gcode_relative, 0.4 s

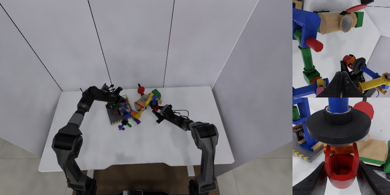R 440 -76 122, 60 75 -27, 79 -61 6, 36. L 428 120 253, 30 -64 -71, 46 -56 69, 0. Camera -105 -28 1071, 56 1 -83, 2 -100 -1

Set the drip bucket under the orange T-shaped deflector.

T1 G91 G1 X3.3 Y3.9 Z0.4 A0.0 B0.0 C0.0 S0.0
